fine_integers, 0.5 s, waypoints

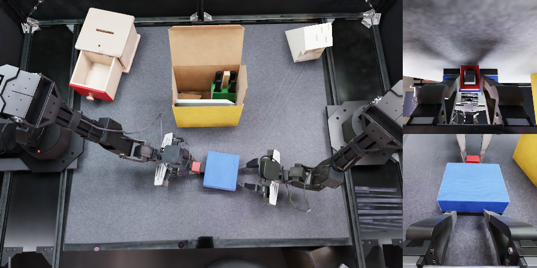R -124 -104 27, 15 85 -51, 99 -16 2, 40. L -95 38 25, -16 -81 -57, 98 -19 -1, 28. Camera -285 9 1010, 29 0 -96, -2 -100 -1
-12403,-10365,2659,-17326,-14949,-10085,4033,-9458,3812,2530,18147,15069,-9649,2760

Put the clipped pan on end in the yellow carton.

-10901,-14866,7191,-16747,-15729,-8485,2516,-9365,3897,2459,18190,15107,-9587,4406
